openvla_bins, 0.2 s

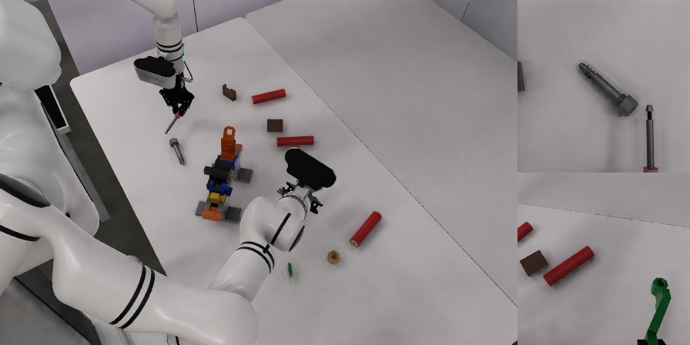R 105 47 1005, 23 -11 97, 83 54 -14, 8. L -211 -163 1195, -3 64 77, -92 -32 23, 14. Camera 935, 0 -57 -82

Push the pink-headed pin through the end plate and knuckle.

113 119 116 133 110 149 0 129 136 113 124 110 105 0
